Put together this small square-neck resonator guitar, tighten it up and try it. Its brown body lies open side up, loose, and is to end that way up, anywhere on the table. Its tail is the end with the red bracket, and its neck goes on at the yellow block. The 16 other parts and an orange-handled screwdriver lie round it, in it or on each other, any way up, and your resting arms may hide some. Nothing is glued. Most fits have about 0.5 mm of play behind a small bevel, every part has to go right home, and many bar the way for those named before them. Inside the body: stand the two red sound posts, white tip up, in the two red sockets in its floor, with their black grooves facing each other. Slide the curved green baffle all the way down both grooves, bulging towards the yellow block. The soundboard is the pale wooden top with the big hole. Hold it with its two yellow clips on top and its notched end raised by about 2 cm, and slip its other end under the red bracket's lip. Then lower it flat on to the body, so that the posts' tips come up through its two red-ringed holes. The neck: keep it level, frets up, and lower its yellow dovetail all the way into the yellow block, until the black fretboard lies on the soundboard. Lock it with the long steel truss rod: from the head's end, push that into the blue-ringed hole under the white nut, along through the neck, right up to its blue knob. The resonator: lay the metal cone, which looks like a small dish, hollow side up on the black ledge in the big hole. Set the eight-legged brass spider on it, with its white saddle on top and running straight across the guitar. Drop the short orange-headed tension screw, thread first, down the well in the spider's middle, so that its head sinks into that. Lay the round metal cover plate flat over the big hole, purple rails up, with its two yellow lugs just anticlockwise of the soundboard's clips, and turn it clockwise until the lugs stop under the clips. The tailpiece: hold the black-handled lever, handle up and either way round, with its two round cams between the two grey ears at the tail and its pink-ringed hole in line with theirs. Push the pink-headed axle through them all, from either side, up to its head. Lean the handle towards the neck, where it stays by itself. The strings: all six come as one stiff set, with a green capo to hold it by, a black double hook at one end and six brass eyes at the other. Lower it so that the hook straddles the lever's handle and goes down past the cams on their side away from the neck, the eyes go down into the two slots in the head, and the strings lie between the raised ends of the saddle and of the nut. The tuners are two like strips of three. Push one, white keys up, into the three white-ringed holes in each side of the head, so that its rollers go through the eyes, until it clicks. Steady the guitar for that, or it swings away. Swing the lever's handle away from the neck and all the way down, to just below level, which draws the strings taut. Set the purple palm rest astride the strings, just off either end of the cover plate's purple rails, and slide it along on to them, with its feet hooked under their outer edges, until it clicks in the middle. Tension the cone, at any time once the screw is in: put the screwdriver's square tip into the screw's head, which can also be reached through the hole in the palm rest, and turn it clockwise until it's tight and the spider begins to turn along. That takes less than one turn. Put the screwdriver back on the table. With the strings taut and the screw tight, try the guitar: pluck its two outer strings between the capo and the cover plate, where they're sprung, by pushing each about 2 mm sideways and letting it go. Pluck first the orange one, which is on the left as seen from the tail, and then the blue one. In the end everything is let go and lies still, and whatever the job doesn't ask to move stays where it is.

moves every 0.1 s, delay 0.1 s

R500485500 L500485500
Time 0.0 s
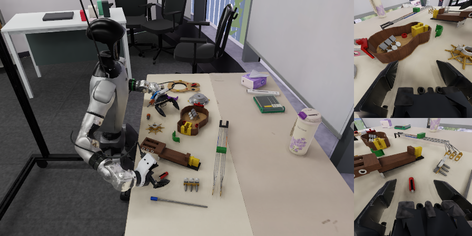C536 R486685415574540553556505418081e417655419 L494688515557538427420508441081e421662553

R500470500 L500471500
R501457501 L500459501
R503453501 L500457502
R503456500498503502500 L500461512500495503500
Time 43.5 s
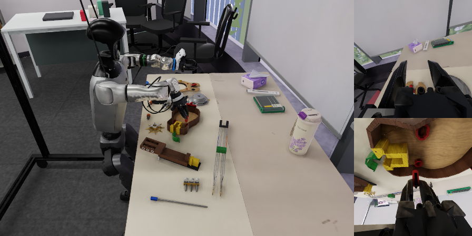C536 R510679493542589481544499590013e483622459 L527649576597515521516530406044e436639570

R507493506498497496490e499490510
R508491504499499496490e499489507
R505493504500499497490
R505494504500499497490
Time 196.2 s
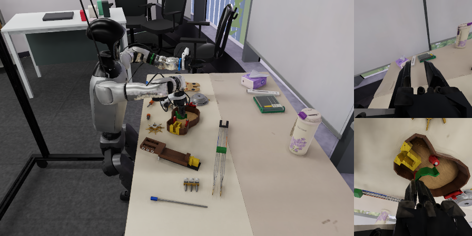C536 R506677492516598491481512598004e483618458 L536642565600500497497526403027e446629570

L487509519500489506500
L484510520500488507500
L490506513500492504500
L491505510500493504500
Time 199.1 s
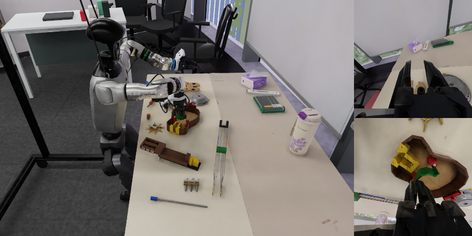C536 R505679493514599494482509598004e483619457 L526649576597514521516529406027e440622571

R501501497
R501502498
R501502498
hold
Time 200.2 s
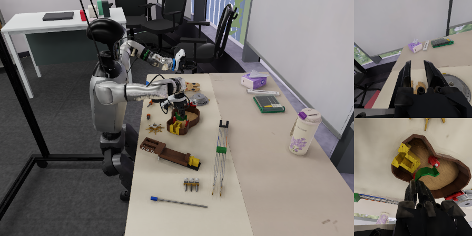C536 R505679493514599494483509598004e483619457 L526649576597514521516529406027e440622571

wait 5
R500501501
R500501501
hold
hold
hold
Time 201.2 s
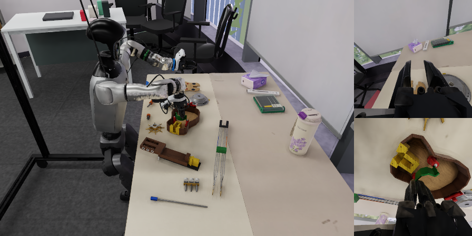C536 R505679493514599494483508598004e483620457 L526649576597515521516529406027e440622571

R500499499
R500498499
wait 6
R501498501
R501498502499499500497
R500499502
R500501501
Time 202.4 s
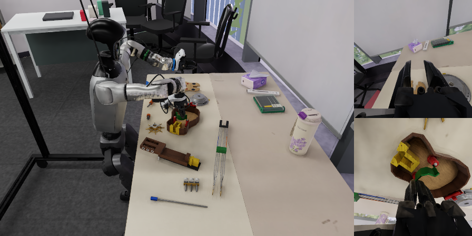C536 R506679493515599494482509598004e483619457 L526649576597515521516529406027e440622571

R500502500
R500503500
R499505500
R499507500
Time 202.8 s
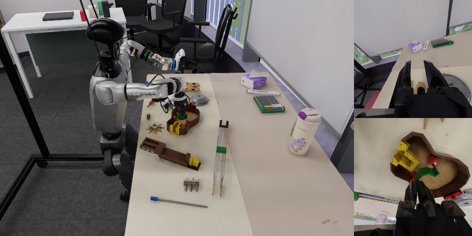C536 R506679493515599494482509598004e483619458 L526649576597515521516529406027e440622571

R499510499
R499512499
R500510498
R500500500500500500498
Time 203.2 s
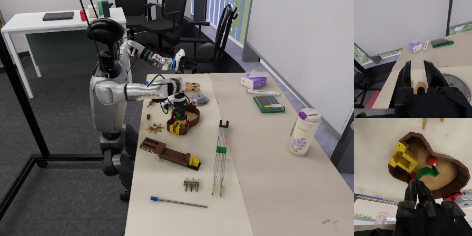C536 R506680494515599494481508598004e483620458 L526649576597515521516529406027e440622571

R500500500
hold
hold
hold
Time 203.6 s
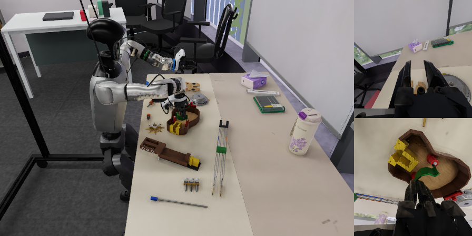C536 R506680494515599494482508598004e483620458 L526649576597515521516529406027e440622571

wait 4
R499500499
R499498498499500501498
R498498497
R498499495
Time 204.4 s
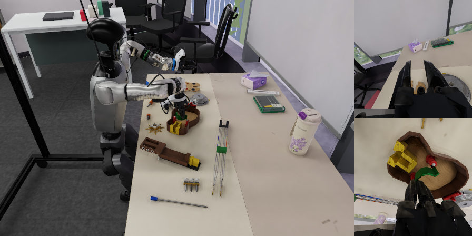C536 R505680494514599494481508598004e483620458 L526649576597515521516529406027e440622571

R500499496
R500499497
R501499498
R501499498
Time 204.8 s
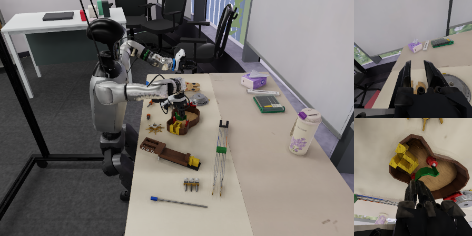C536 R505680494514599495482508598004e483620458 L526649576597515521516529406027e440622571

R501499498
R501499498
hold
hold
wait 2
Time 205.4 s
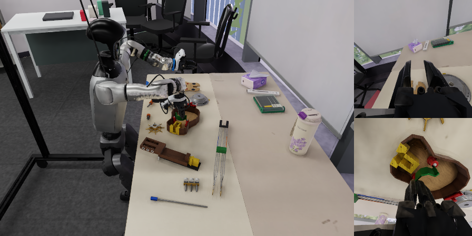C536 R505680493514599494482509598004e483620457 L526649576597515521516529406027e440622571

hold
R501500499
R501500498
R501500498
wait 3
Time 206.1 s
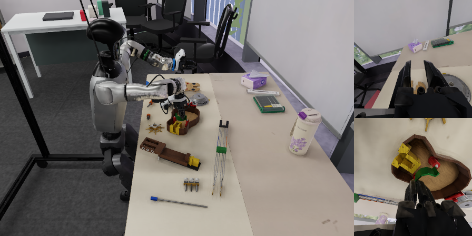C536 R505680492514599494482509598004e483620457 L526649576597515521516529406027e440622571

hold
R501501501
hold
R501502501
R499503501
R499504501
R499505501
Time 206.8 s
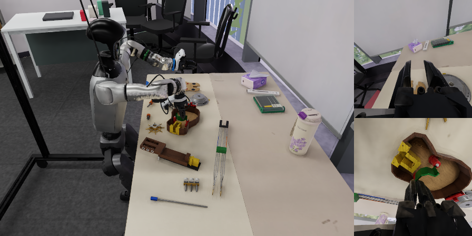C536 R506680492514599494482509598004e483620457 L526649576597515521516529406027e440622571

R499504501
R499502501
R498502501
R498502500
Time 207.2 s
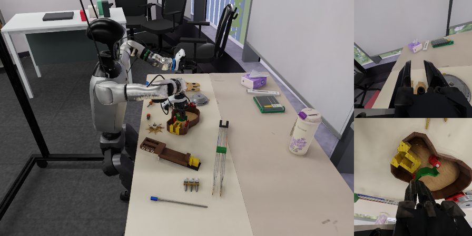C536 R506680493514599493482509598004e483620457 L526649576597515521516529406027e440622571

R498502501
R498502501
R499502500
R499502500
R498502501
R497502501
R497503501
R497504501
R497503501
R497503501
R497503501
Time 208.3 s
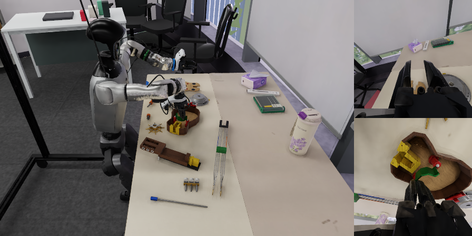C536 R506680493515599493482510598004e483620458 L526649576597515521516529406027e440622571

R497503501
R498503501
R497503501
R497503501
R497503501
R498502501
R498501501
R498500501
R498499501
R499499501
R500498502
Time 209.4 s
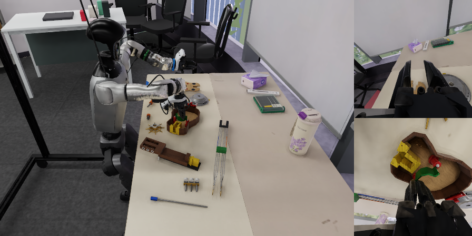C536 R506680493515599493482510598004e483620458 L526649576597515521516529406027e440622571

R500498502
R499498502
R499498502
R499498501
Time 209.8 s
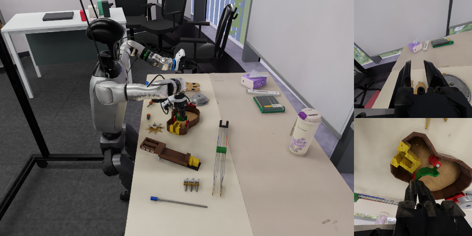C536 R506680493514599493482510598004e483620458 L526649576597515521516529406027e440622571

R499498502
R499498502
R500498501
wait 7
R501501499
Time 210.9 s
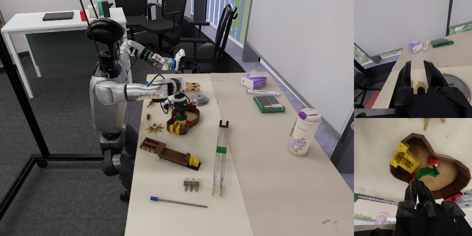C536 R505680493514599494482509598004e483620458 L526649576597515521516529406027e440622571

R501502499
R501503499
R501504499
R500504499
R500504499
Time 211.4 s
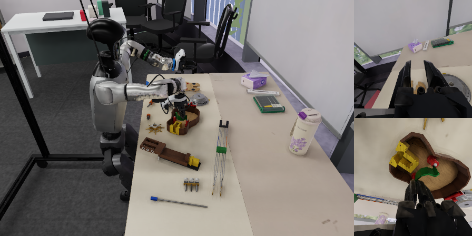C536 R506680493514599494482508598004e483620458 L526649576597515521516529406027e440622571

R499504499
R499504499
R499504498
R499504498
R498503498
R498503498
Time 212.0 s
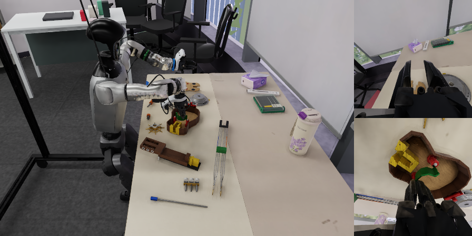C536 R506680494514599494482508598004e483620458 L526649576597515521516529406027e440622571

R498502498
R499501498
R498500498
R499499498
R499499498499502500498
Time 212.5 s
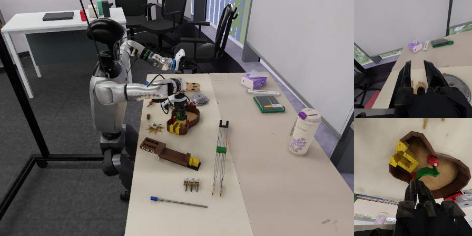C536 R506680493514599494481508598004e483620458 L526649576597515521516529406027e440622571

R499499498
R499499498
hold
hold
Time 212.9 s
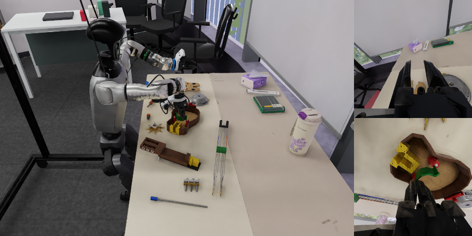C536 R505680493514599493483509598004e483620457 L526649576597515521516529406027e440622571

hold
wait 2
R500501500
R500502500
R500503500
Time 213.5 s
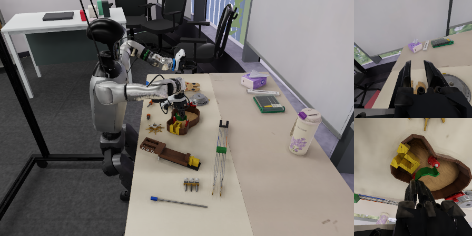C536 R505680493514599493483509598004e483620457 L526649576597515521516529406027e440622571

R500503500
R500504500
R500503500
R500503500
R500502500
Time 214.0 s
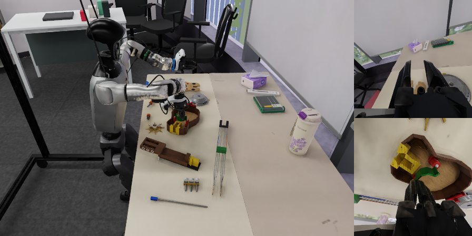C536 R505680493514599493483509598004e483620457 L526649576597515521516529406027e440622571

R500502500
hold
hold
hold
hold
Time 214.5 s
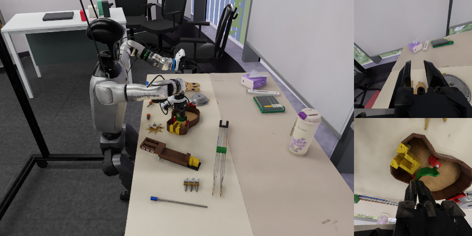C536 R505681493514599493483509598004e483621457 L526649576597515521516529406027e440622571

R499503500
R499506500
R500508500
R500508501
R501508500
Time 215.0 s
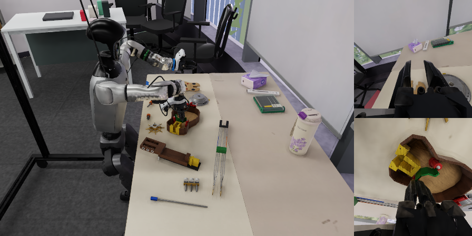C536 R505683493514599493483509598004e483622458 L526649576597515521516529406027e440622571

R501507500
R500505500
R500502500
hold
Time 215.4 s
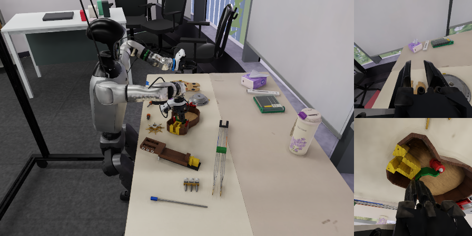C536 R505685493514599493483509598004e483623458 L526649576597515521516529406027e440622571

hold
hold
R500500500500501500514
R500500500500501500506
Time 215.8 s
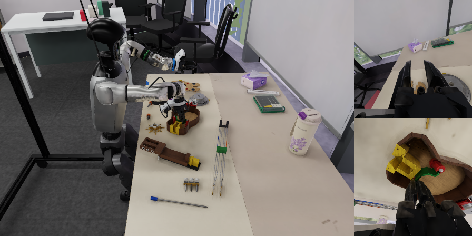C536 R505685493514599494483509598006e483623458 L526649576597515521516529406027e440622571

hold
hold
hold
hold
